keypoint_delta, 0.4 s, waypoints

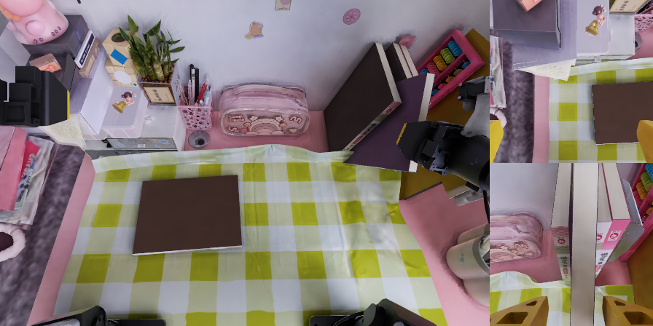R 290 336 245, -10 58 81, 98 19 -1, 36. L -286 250 218, -2 88 47, 100 1 2, 94. Camera 562, 1 87 49, 100 -1 0

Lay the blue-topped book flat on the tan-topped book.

R498525511510510496498510492 L500500500500500500500500500
